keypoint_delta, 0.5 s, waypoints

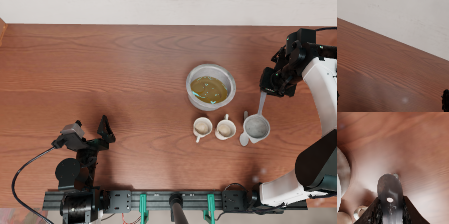R 337 632 296, -3 99 13, 94 7 -33, 20. L -234 615 177, -3 15 99, 94 -34 9, 95. Camera 785, 1 95 32, 100 -1 0

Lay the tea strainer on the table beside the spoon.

R556535436488500470452500486 L500500500500500500500499500
